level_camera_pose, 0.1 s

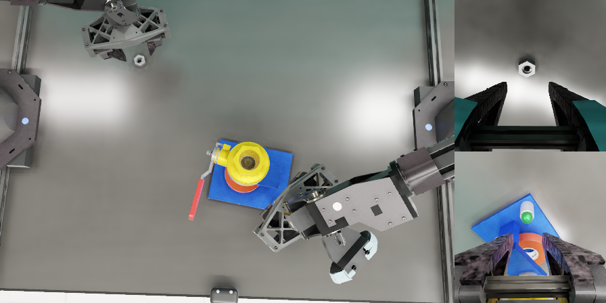R 109 723 36, -10 99 10, -69 0 -72, 34. L -172 760 338, 0 100 -1, 97 0 26, 48. Camera 811, 1 98 18, 100 -1 0
R527681259490599510431500428034 L457690334500600499597500526048

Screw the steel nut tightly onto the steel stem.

R527681259490599510431500428033 L457690335500600499596500526049
